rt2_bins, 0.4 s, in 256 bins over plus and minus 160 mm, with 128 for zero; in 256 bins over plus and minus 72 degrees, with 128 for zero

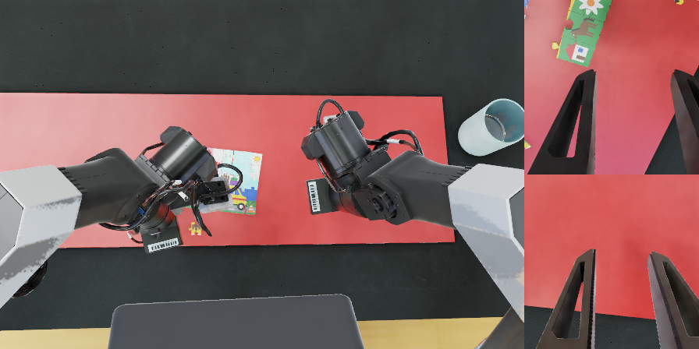R 276 -182 69, 18 2 -98, 13 -99 1, 30. L 249 70 47, 3 -7 -100, -98 -21 -1, 39. Camera 150 -3 852, 19 -9 -98, -4 -100 8

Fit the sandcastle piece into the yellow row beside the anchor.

0 141 69 137 128 121 131 176 119 103 119 132 128 111 148
